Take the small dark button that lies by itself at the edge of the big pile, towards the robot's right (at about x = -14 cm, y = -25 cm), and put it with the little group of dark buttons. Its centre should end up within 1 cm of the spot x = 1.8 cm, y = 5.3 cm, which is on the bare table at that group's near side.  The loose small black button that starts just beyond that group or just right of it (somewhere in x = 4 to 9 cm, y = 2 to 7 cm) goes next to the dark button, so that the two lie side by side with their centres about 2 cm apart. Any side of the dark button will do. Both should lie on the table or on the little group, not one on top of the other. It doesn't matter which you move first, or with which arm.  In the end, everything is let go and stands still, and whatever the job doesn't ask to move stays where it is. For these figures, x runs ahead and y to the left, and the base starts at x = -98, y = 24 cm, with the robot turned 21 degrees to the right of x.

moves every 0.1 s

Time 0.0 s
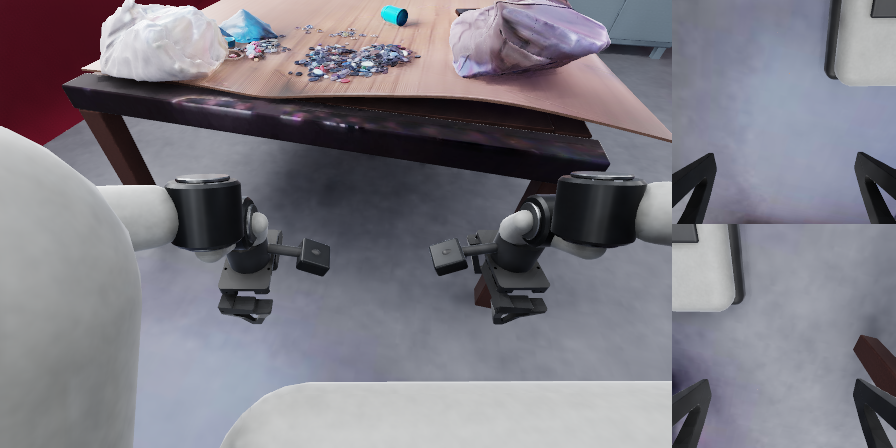C546 R560615321500600500499500600089e615527268 L470614321500600501499501400089e415527266

R504491501500503500494 L497492500502500500500
R506483501500505500494 L494483501505500500500
R513468504501506500490 L489470501506500500500
R516458505500506501494 L486461502506501500500e502461470
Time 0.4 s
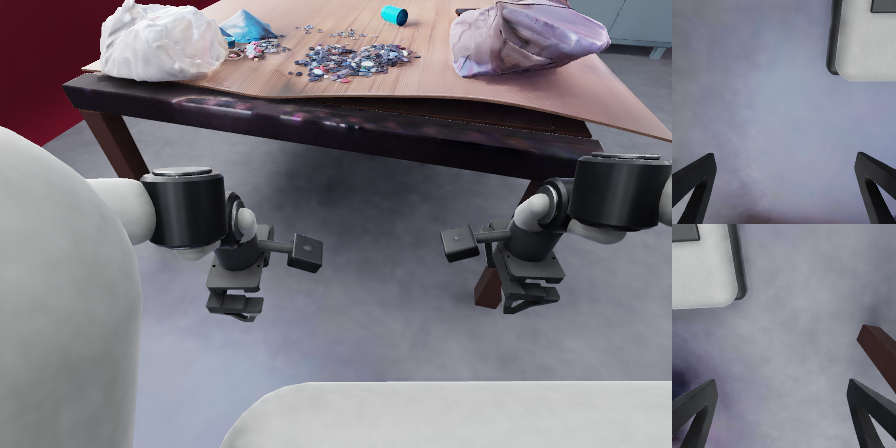C546 R564607322500600499506501600079e616522264 L467607319501600505499505400089e414521260

R521450506501506500491e496459474 L481451504507500500500e505455461
R522447505501506500495e494459472 L478445505508500501500
R524444508501506500491 L475442506509499502500
R526443510501506500494 L480444501507500500500
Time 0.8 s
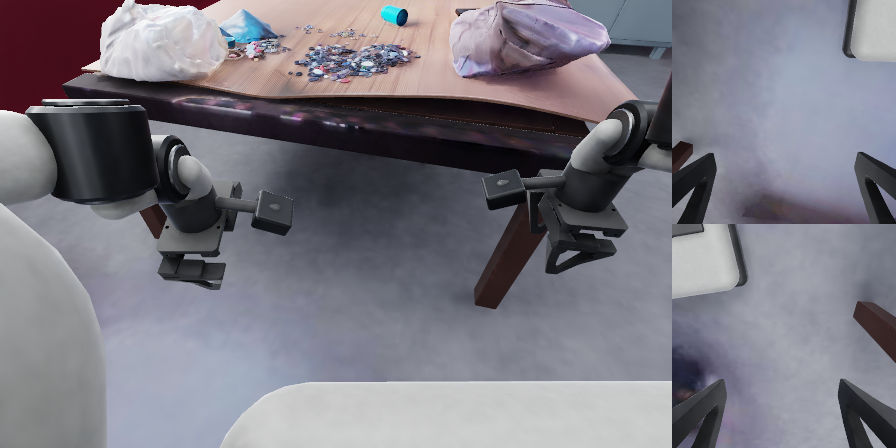C546 R573587324500600499515500599068e614509254 L459588321500599515500515401089e416507244

R525446508501506500490 L480446499506500500500
R526447508501507500494 L478446500506500501500
R527448509500507500491 L480446499506500501500
R527448510500506500495 L480446500506500500500
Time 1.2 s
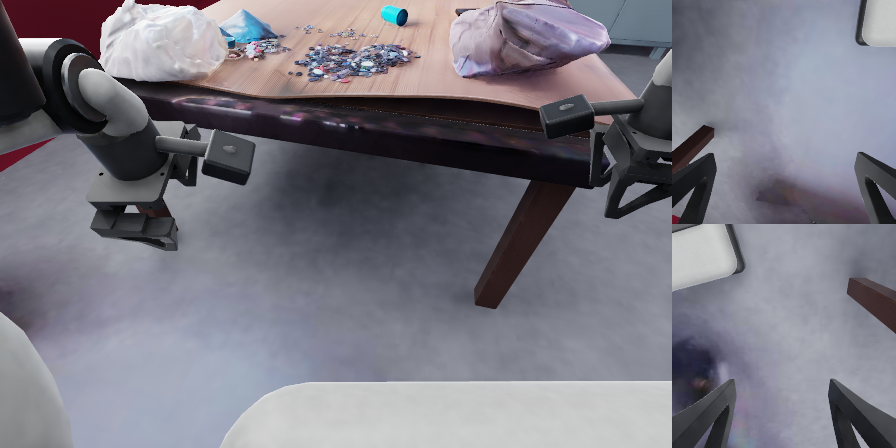C546 R584566327500600499524501597056e613502246 L452567321501597523499523403089e421500227

R527450512501505500490e493488491 L477446500506500500500
R528450514501506500494e493489495 L475446500506499501500
R529449515501506500490 L477447500506499501500e506506477
R525450516501504500495 L479448500506500501500e504507482
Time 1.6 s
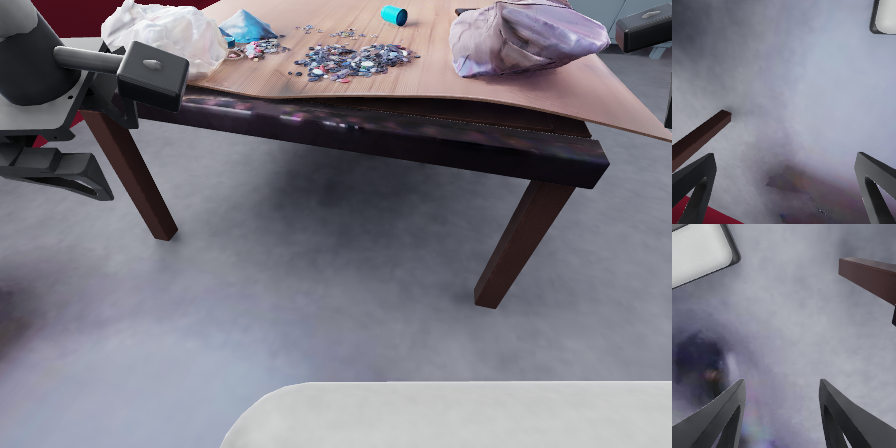C546 R596547331500600500534500594044e610498244 L442548321501596530502529404089e424499217

R523458514501504499491 L484450502507501501500
R520465512500505500494 L490453503508502502500
R510470509501504499490 L491473499505501500500
R501468511503503499494 L493482499505500500500
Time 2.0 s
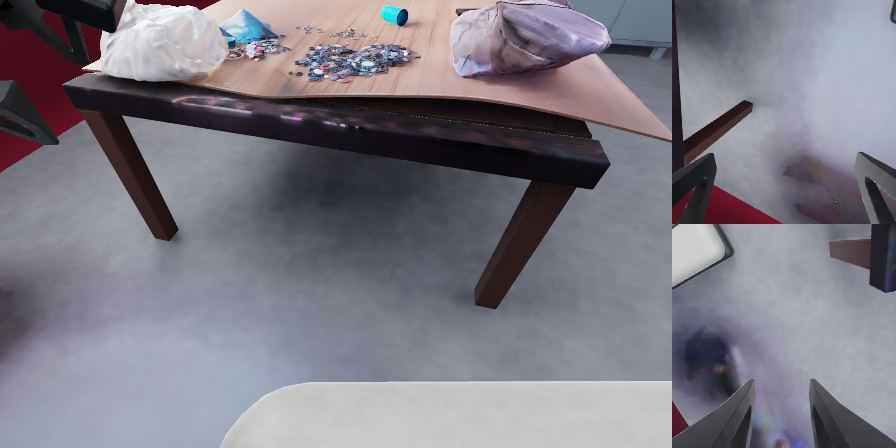C546 R606535335500600500543499590032e605493246 L438533322500592538499538408089e425500213

R495482506 L495489499503500500500
R497496502 L498495499
R497502500 L499497500
R497503500 L500497499
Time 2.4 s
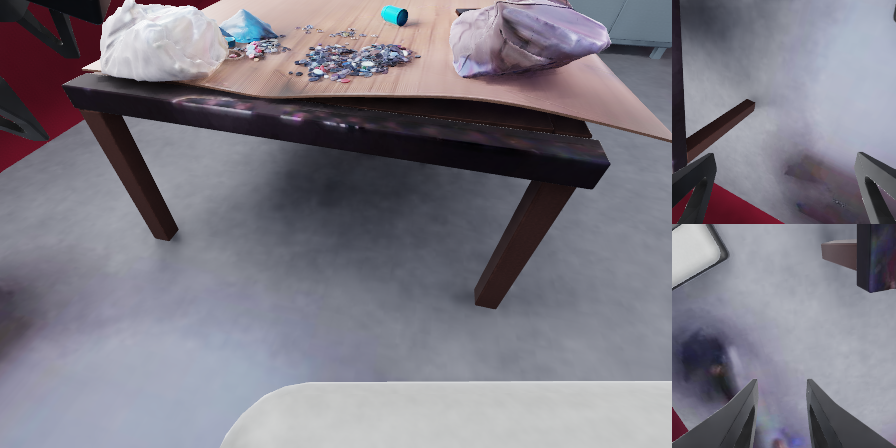C546 R605532336501600502544498590030e602490246 L437532321501592539500539408089e425501212

R497502500 L500497499
R497502500 L500497500
R497502500 L499497500
R498502500 L500497500
R497502500 L500497500
R498501500 L500497500
R498501500 L500497499
R498501500 L500497500
R498501500 L500498500
R498501500
hold
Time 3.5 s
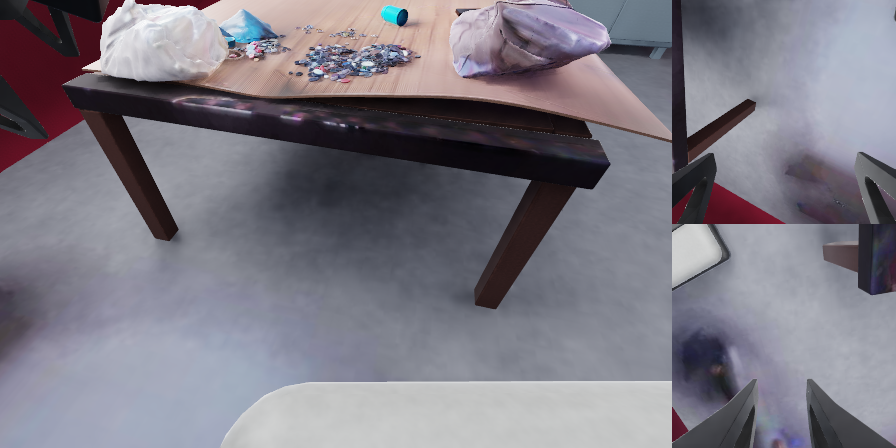C546 R605532336500600501543499590030e602490246 L437532321501592539500539408089e425501212

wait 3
B504502499
B509504499
B513506500
B517508500
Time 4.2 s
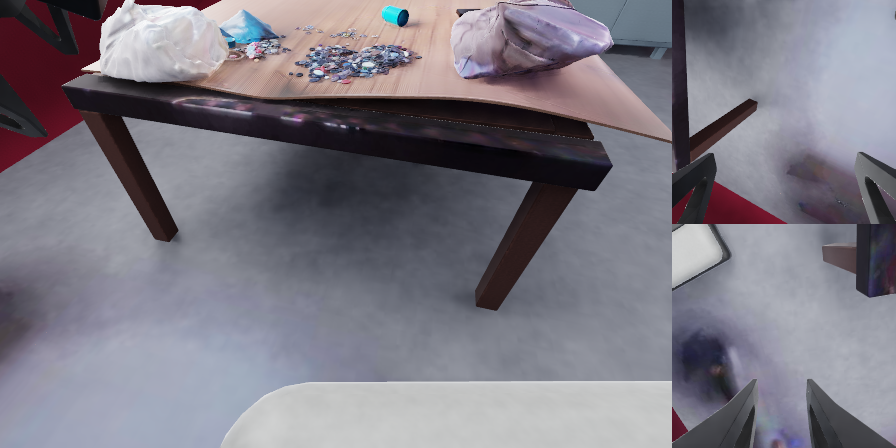C546 R605532336500600501543499590030e602490246 L437532321501592540499540408089e425501212

B518508500
B518509500
B518509500
B518509500
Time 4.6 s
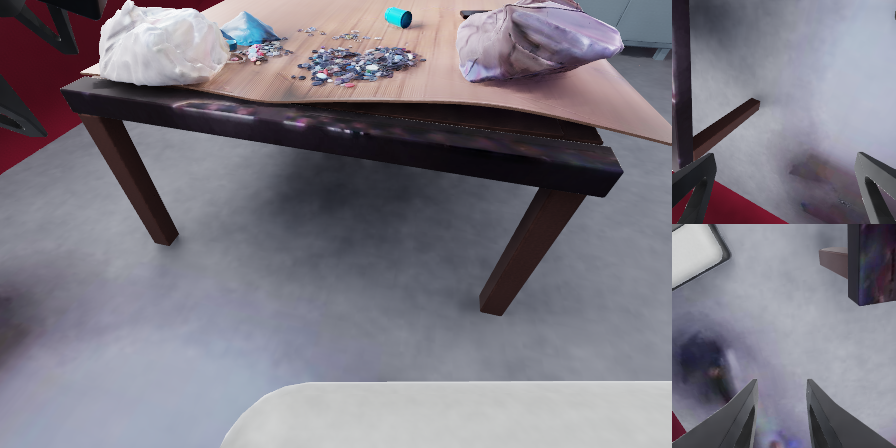C546 R605532336500600501543499590030e602490246 L437532321501592540499540408089e425501212

B518509500
B518509500
B518509500
B518509500
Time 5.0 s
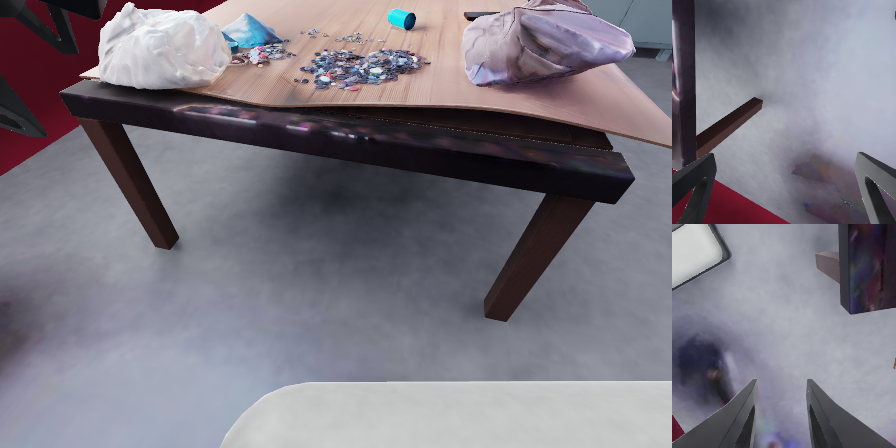C546 R605532336500600501543499590030e602490246 L437532321501592540499540408089e425501212

B517509500
B517509500
B517509500
B518509500
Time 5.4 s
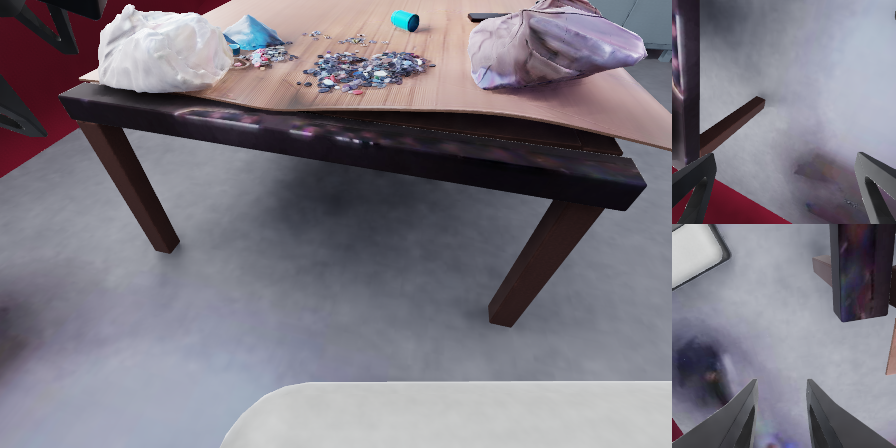C546 R605532336500600501543499590030e602490246 L437532321501592540499540408089e425501212

B518509500
B518509500
B518509500
B518509500
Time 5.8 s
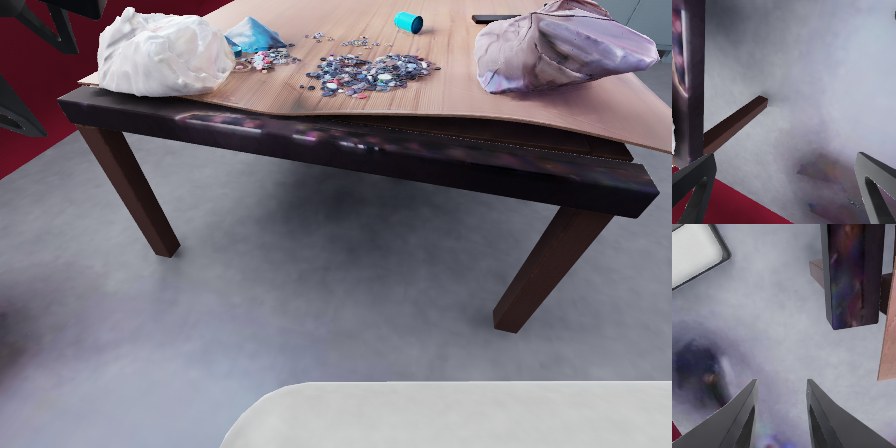C546 R605532336500600501543499590030e602490246 L437532321501592540499540408089e425501212

B518509500
B518509500
B518509500
B518509500
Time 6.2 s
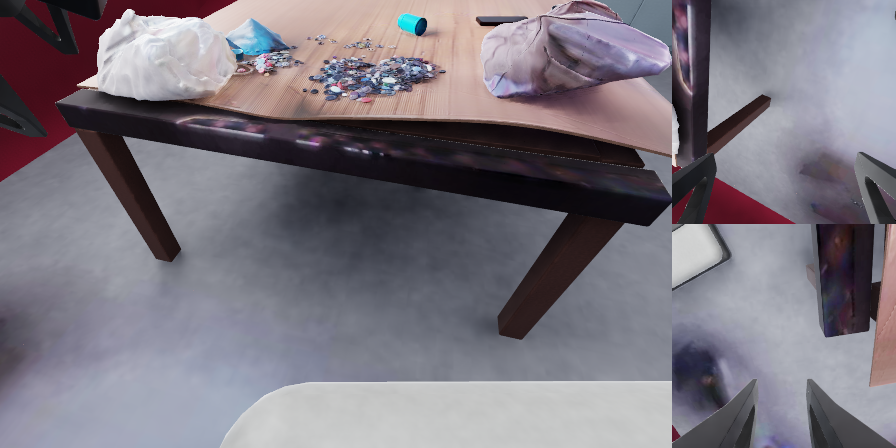C546 R605532336500600501543499590030e602490246 L437532321501592540499540408089e425501212

B518509500
B518509500
B518509500
B518509500
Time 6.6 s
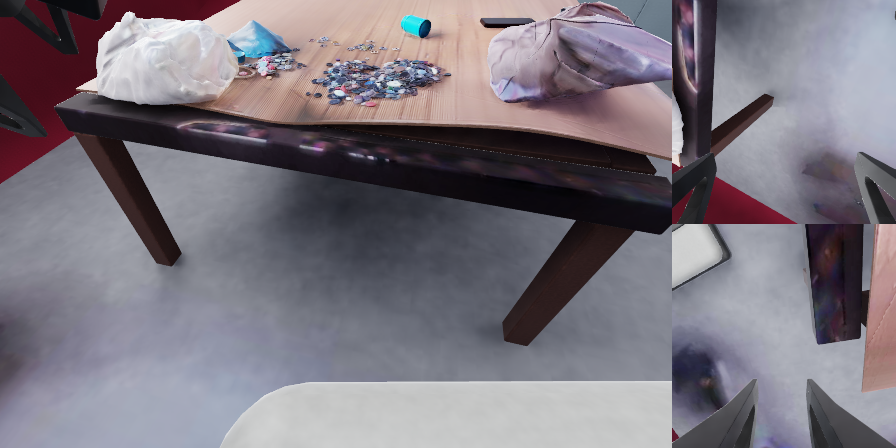C546 R605532336500600501543499590030e602490246 L437532321501592540499540408089e425501212

B518509500
B518509500
B518509500
B518509500
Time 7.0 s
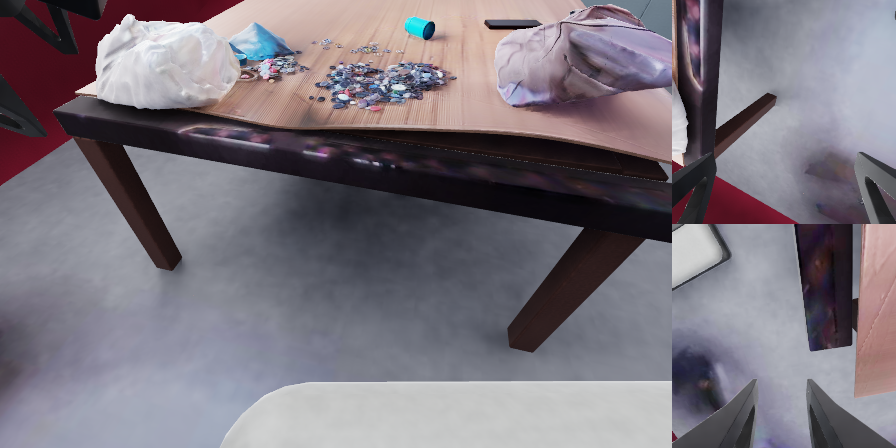C546 R605532336500600501543499590030e602490246 L437532321501592540499540408089e425501212

B517509500
B517509500
B517509500
B518509500
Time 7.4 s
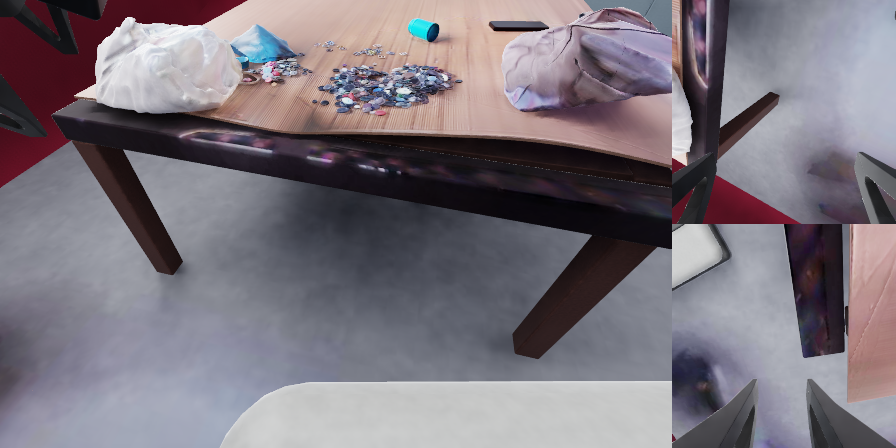C546 R605532336500600501543499590030e602490246 L437532321501592540499540408089e425501212

B518509500
B518509500
B518509500
B518509500
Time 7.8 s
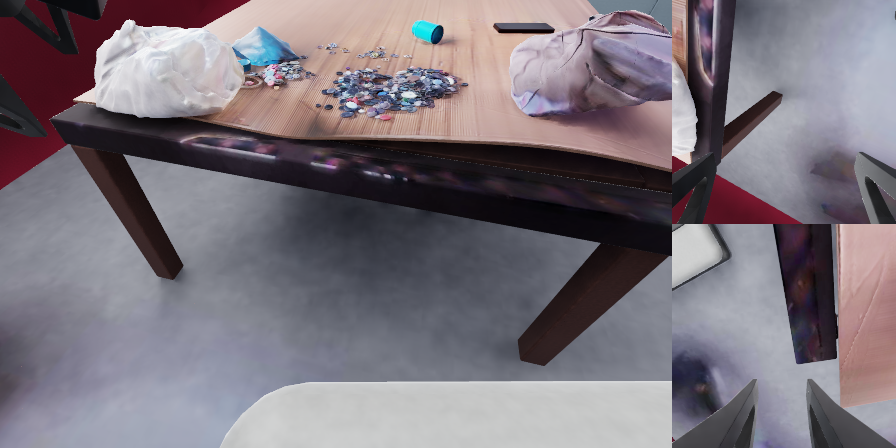C546 R605532336500600501543499590030e602490246 L437532321501592540499540408089e425501212

B518509500
B518509500
B518509500
B518509500
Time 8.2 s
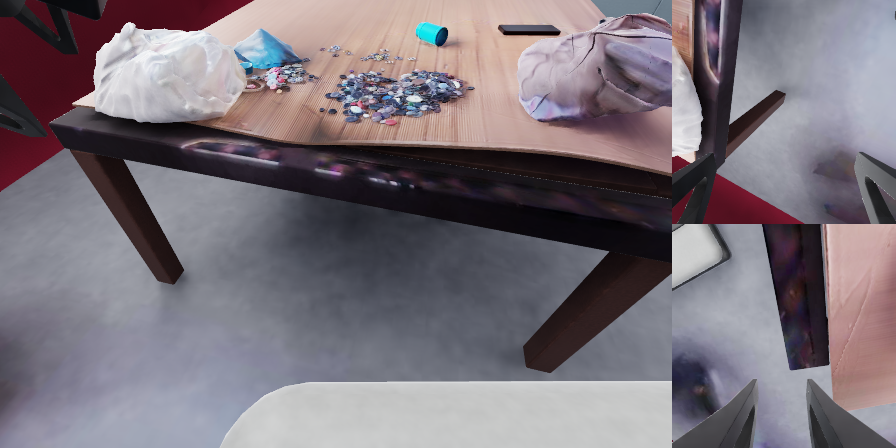C546 R605532336500600501543499590030e602490246 L437532321501592540499540408089e425501212

B518509500
B518509500
B518508500
B518508500
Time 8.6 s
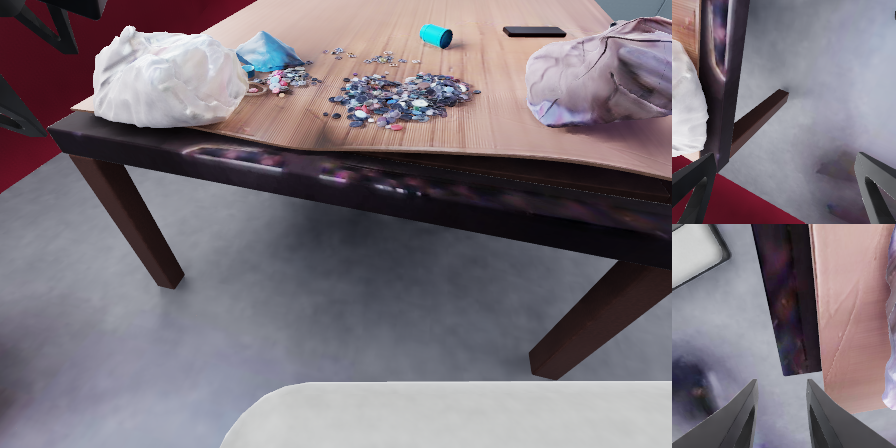C546 R605532336500600501543499590030e602490246 L437532321501592540499540408089e425501212

B517509500
B517509500
B517509500
B518509500
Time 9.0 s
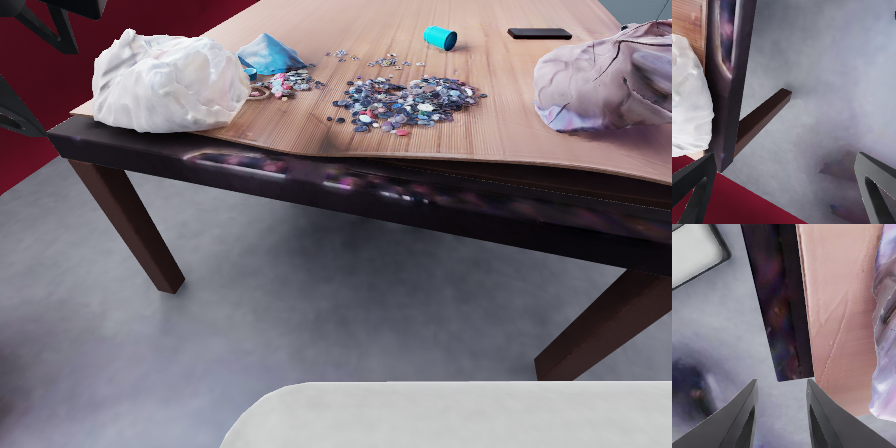C546 R605532336500600501543499590030e602490246 L437532321501592540499540408089e425501212

B518509500
B518509500
B518509500
B518509500
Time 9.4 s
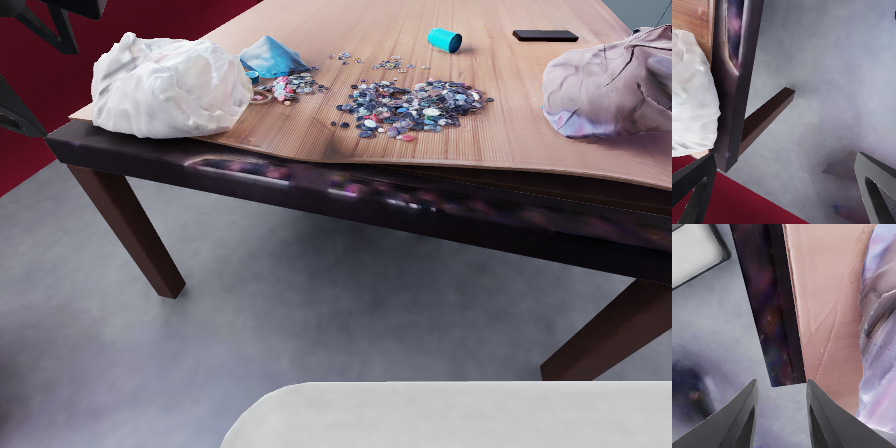C546 R605532336500600501543499590030e602490246 L437532321501592540499540408089e425501212

B518509500
B518509500
B518509500
B518509500
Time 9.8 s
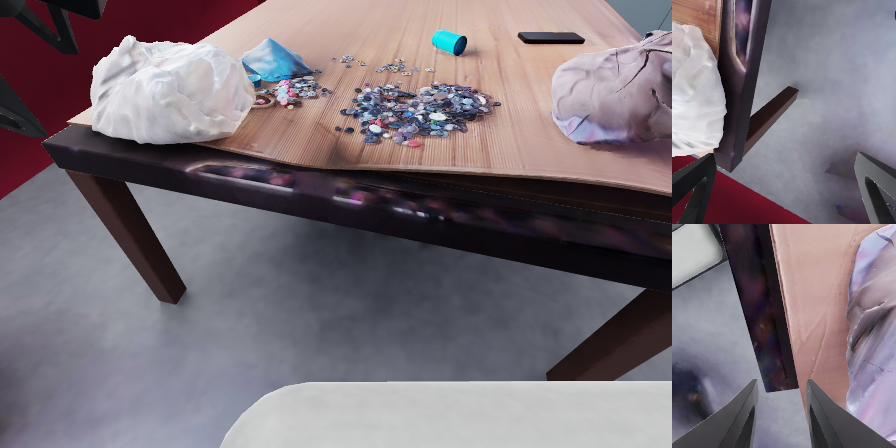C546 R605532336500600501543499590030e602490246 L437532321501592540499540408089e425501212

B518509500
B518509500
B518509500
B518509500
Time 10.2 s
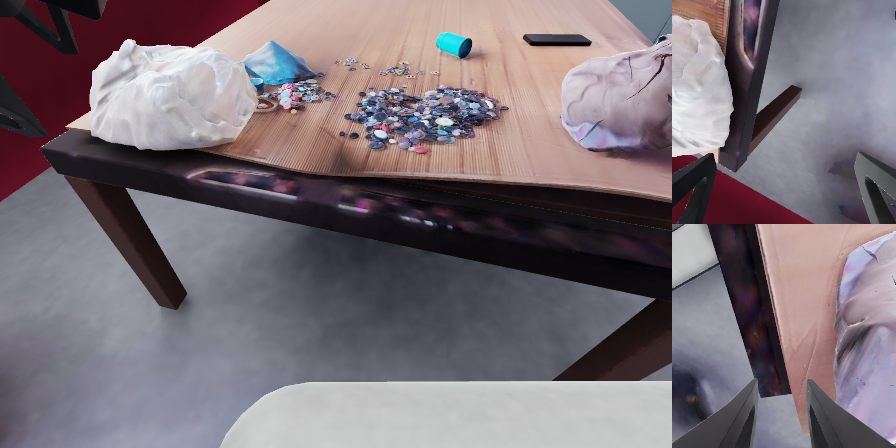C546 R605532336500600501543499590030e602490246 L437532321501592540499540408089e425501212

B518509500
B518509500
B518509500
B517509500
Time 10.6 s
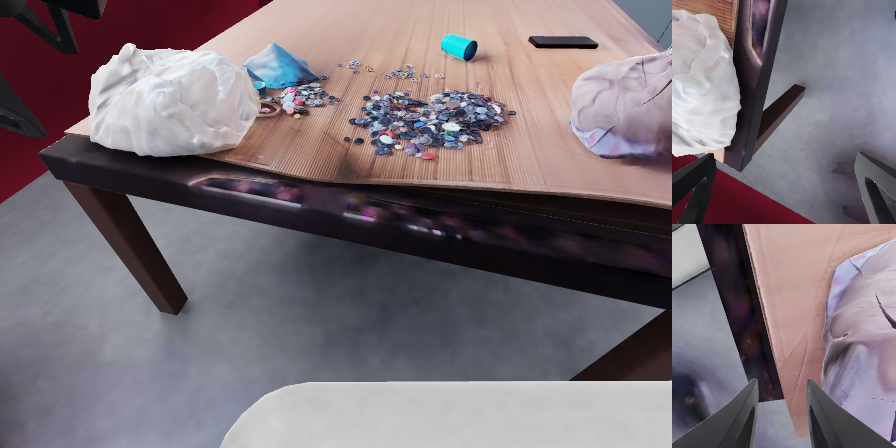C546 R605532336500600501543499590030e602490246 L437532321501592540499540408089e425501212

B517509500
B517509500
B518509500
B518509500
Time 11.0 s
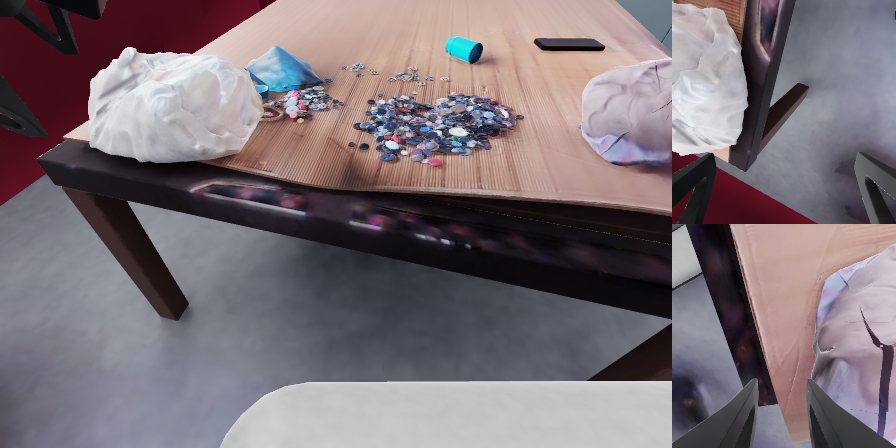C546 R605532336500600501543499590030e602490246 L437532321501592540499540408089e425501212

B518509500
B518509500
B518509500
B518509500
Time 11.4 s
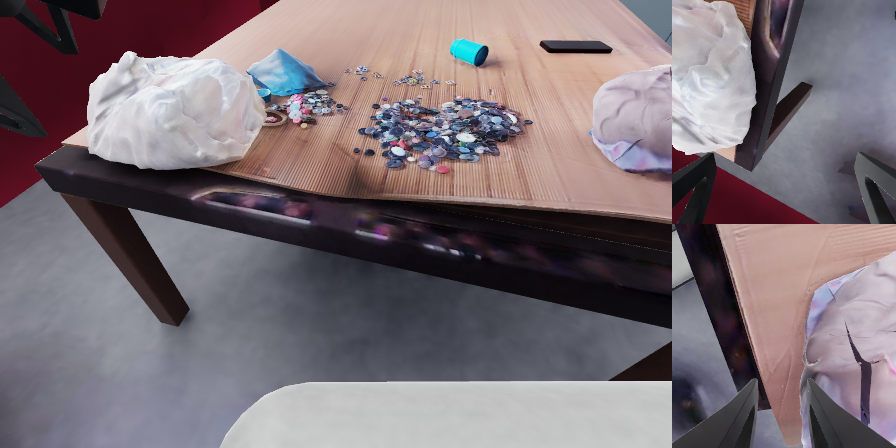C546 R605532336500600501543499590030e602490246 L437532321501592540499540408089e425501212

B518509500
B518509500
B518509500
B518509500
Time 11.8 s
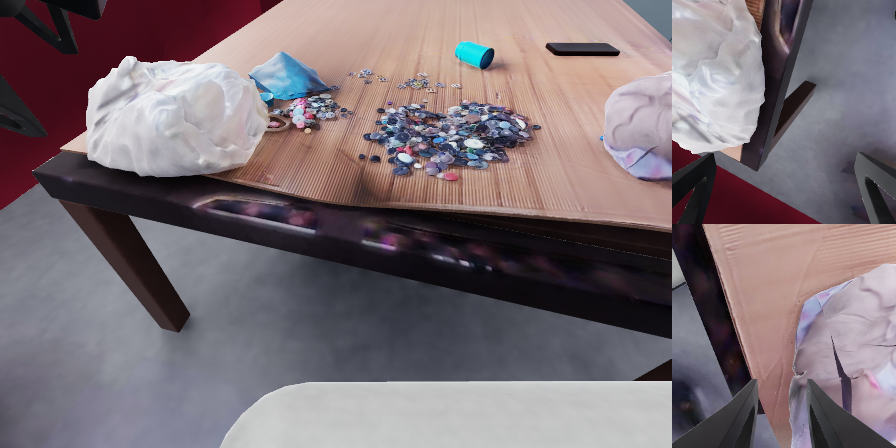C546 R605532336500600501543499590030e602490246 L437532321501592540499540408089e425501212

B518509500
B518509500
B518509500
B518509500
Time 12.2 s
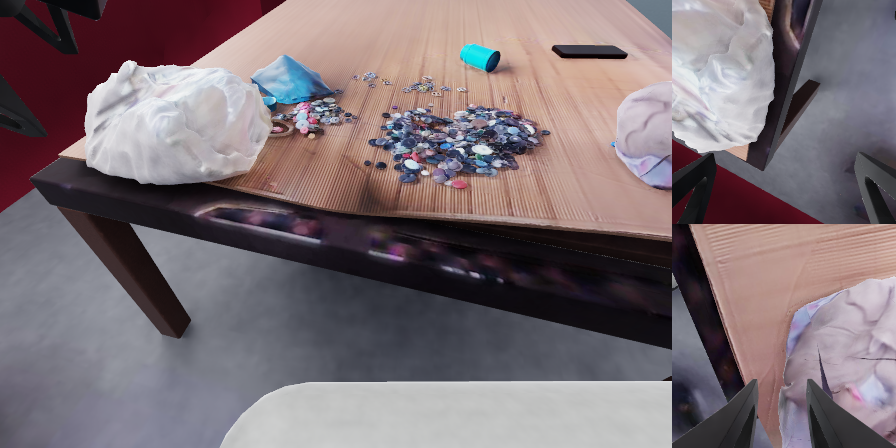C546 R605532336500600501543499590030e602490246 L437532321501592540499540408089e425501212

B518509500
B518509500
B518509500
B518509500
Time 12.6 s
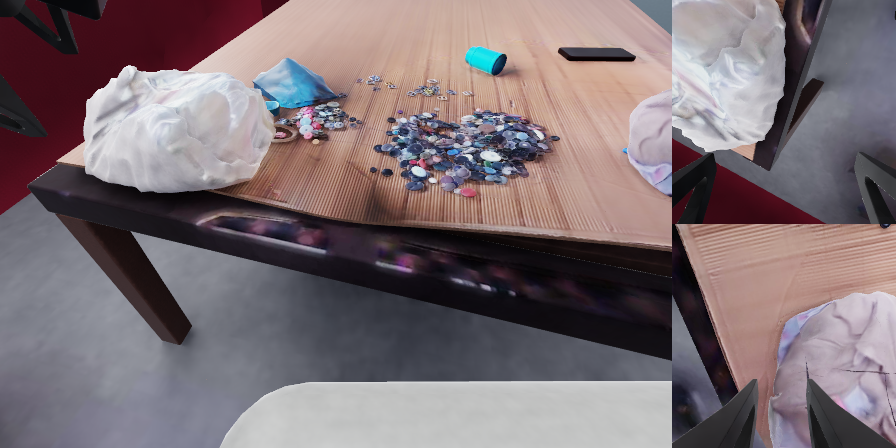C546 R605532336500600501543499590030e602490246 L437532321501592540499540408089e425501212

B518509500
B518509500
B517509500
B517509500
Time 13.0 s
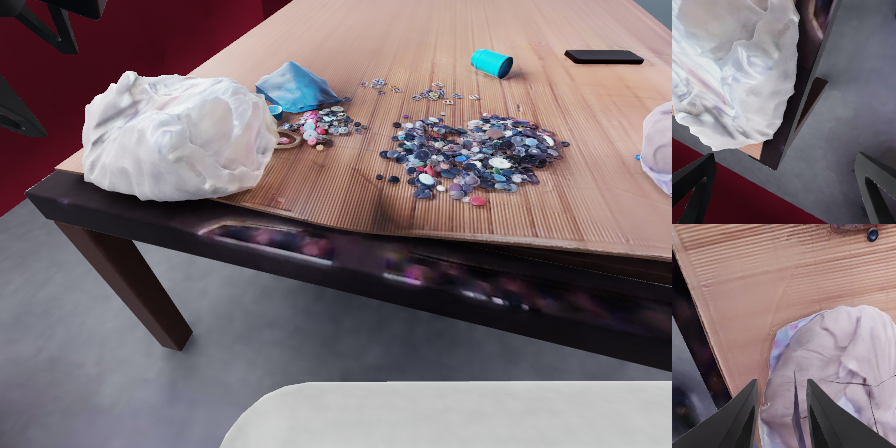C546 R605532336500600501543499590030e602490246 L437532321501592540499540408089e425501212

B517509500
B518509500
B518509500
B518509500
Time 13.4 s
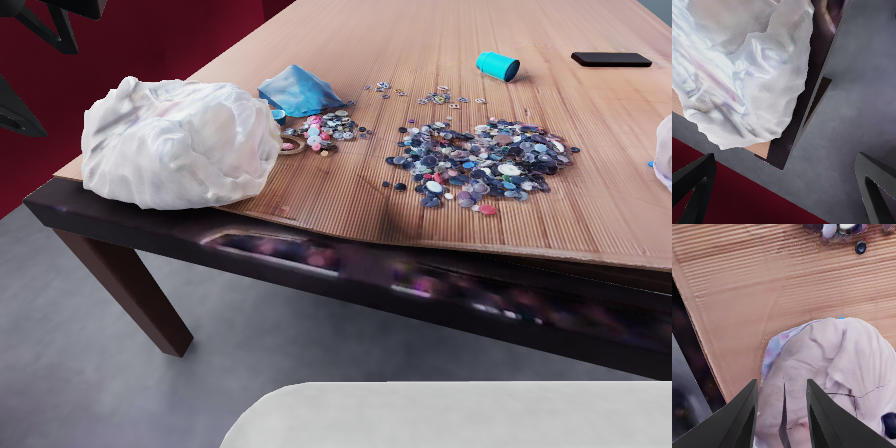C546 R605532336500600501543499590030e602490246 L437532321501592540499540408089e425501212

B518509500
B518509500
B518509500
B518509500
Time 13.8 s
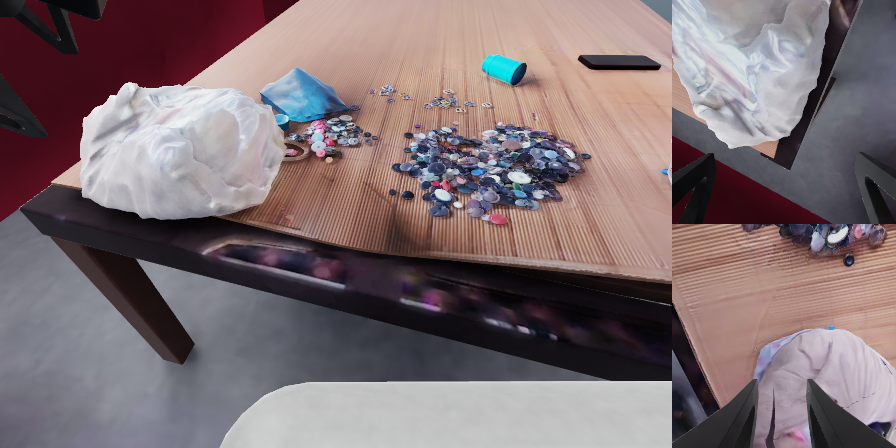C546 R605532336500600501543499590030e602490246 L437532321501592540499540408089e425501212

B518509500
B518509500
B518509500
B518509500
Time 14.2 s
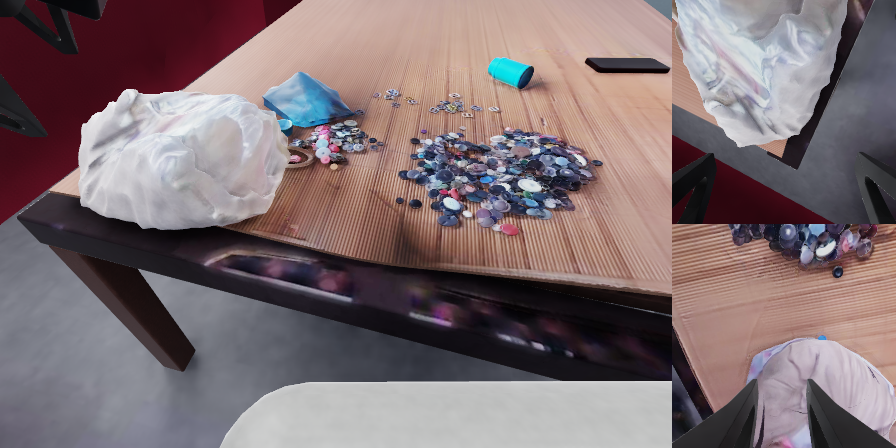C546 R605532336500600501543499590030e602490246 L437532321501592540499540408089e425501212

B518509500
B518508500
B518509500
B517509500
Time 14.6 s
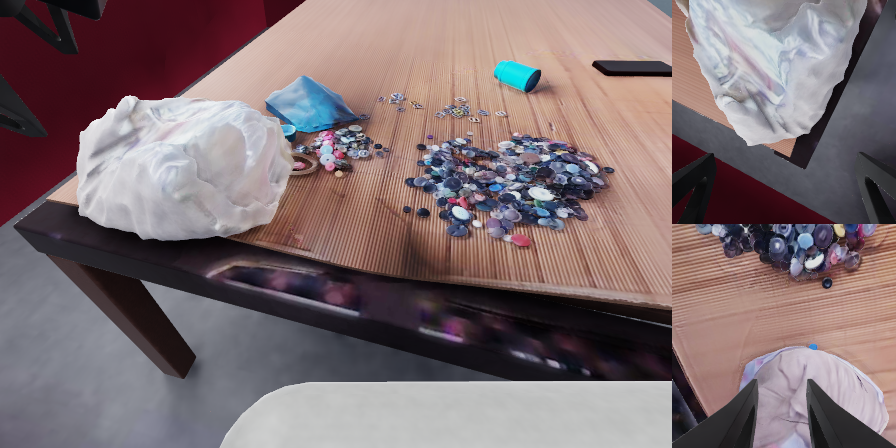C546 R605532336500600501543499590030e602490246 L437532321501592540499540408089e425501212

B517509500
B517509500
B518509500
B518509500
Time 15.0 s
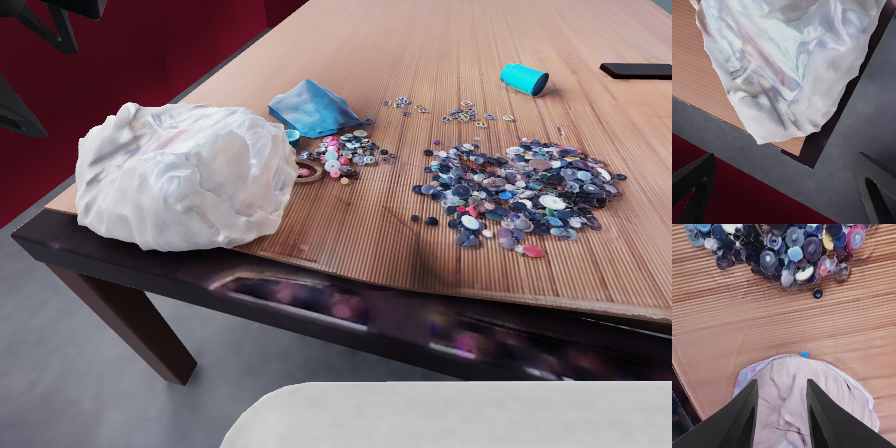C546 R605532336500600501543499590030e602490246 L437532321501592540499540408089e425501212

B518509500
B518509500
B518509500
B518509500
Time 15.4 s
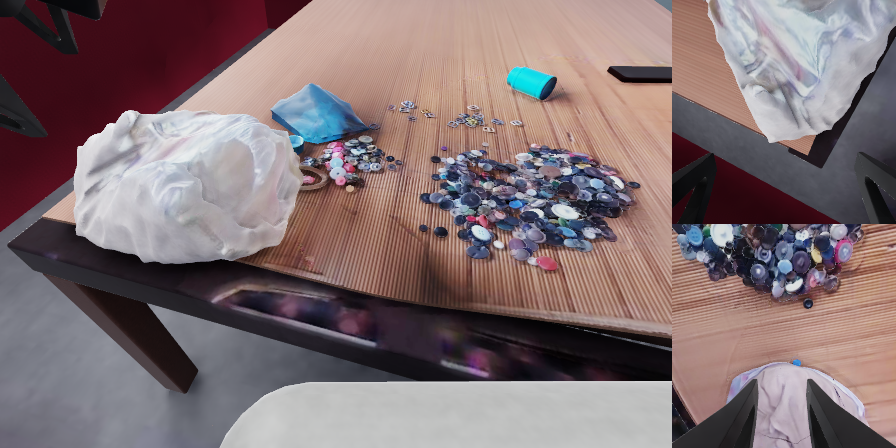C546 R605532336500600501543499590030e602490246 L437532321501592540499540408089e425501212

B518509500
B513507500
B509505500
B505503500
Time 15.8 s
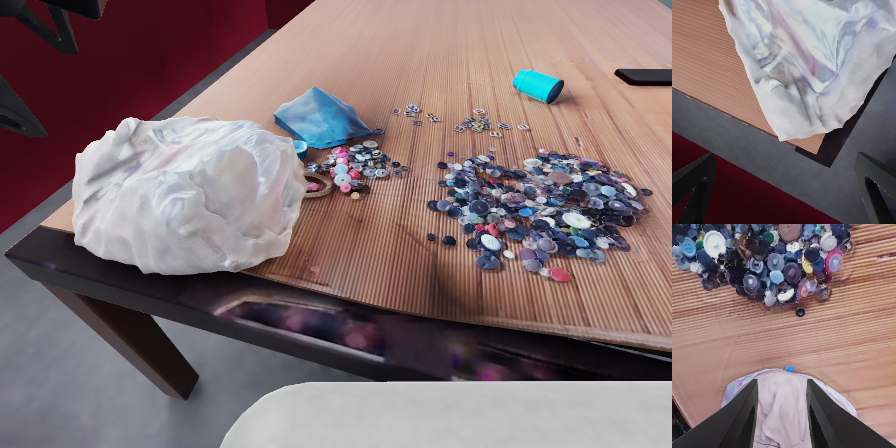C546 R605532336500600501543499590030e602490246 L437532321501592540499540408089e425501212

hold
hold
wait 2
R501505500501497500500
R502510501500494500500
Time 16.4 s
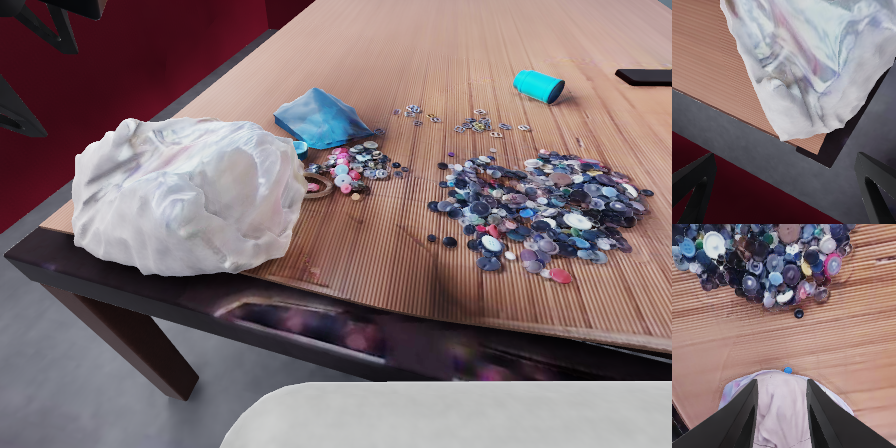C546 R604532336500600501540499592030e602491246 L437532321501592540499540408089e425501212

R504517502500493500500
R505524503500494500500
R505531503500493500500
R506535503500493500500e501504501
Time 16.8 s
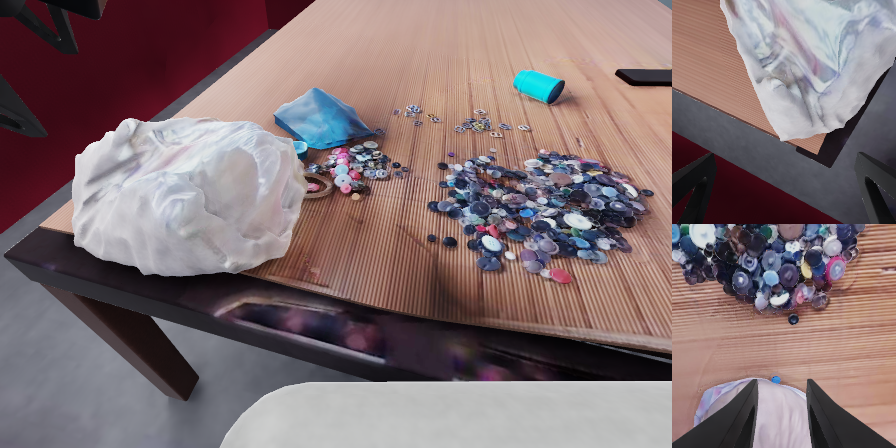C546 R606542338501600502531498595030e604493246 L437532321501592540499540408089e425501212

R506538503499493500500e501504503
R508535504500494500500
R504522507502495500500
R506527504501496500500
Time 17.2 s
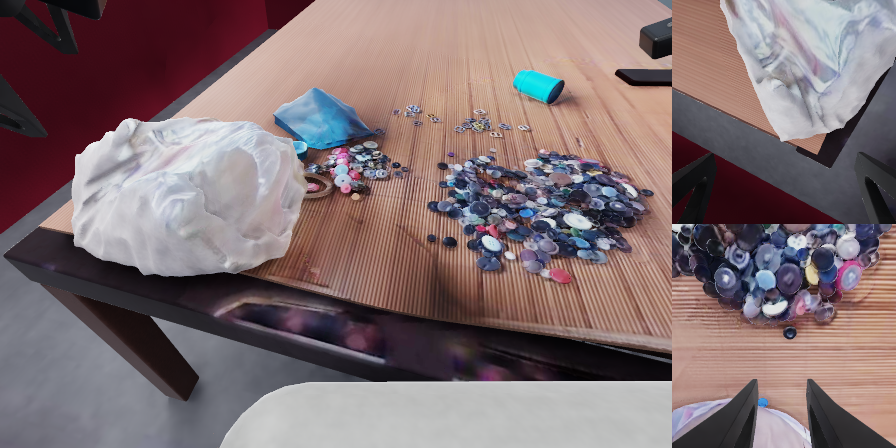C546 R608554339500600502523498597030e605494248 L437532321501592540499540408089e425501212

R507532503500495500500
R506527501499496500500
R505522501500496500500
R504518502501495499500
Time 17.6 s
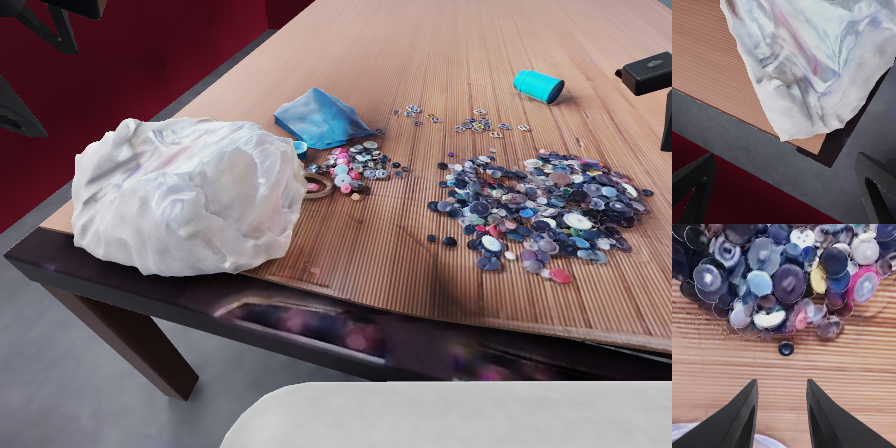C546 R609563340500600502516498599030e606496249 L437532321501592540499540408089e425501212

R504518501500496499500
R503517500500496500500
R502513501500495500500
R503511500500495499500
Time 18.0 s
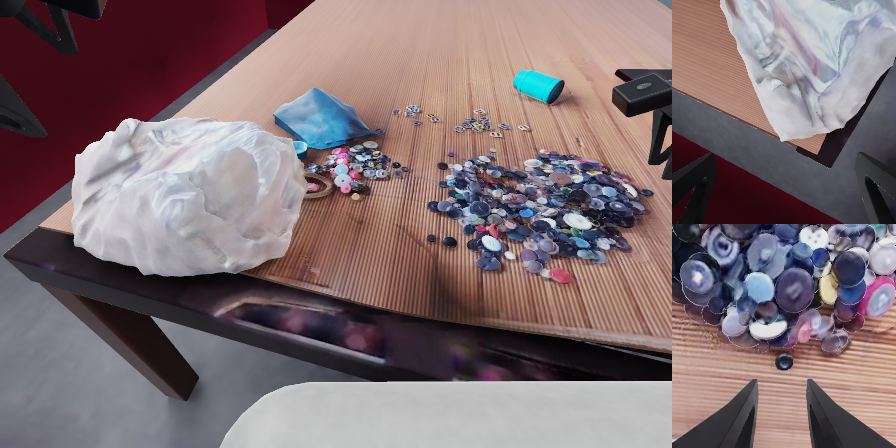C546 R609568341500600501510499599030e607498250 L437532321501592540499540408089e425501212

R504510500
R504508500
R503507500
R502507500
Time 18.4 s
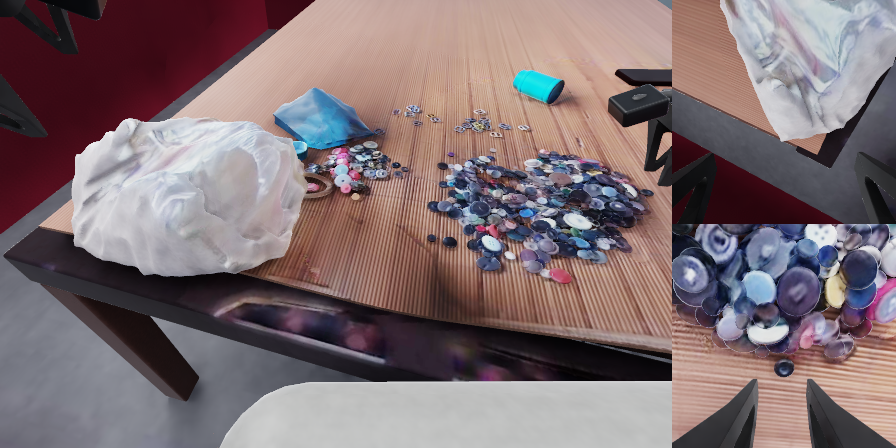C546 R610571340500600501508499600030e607498251 L437532321501592540499540408089e425501212

R502508500
R502506500
R502505500
R502503501
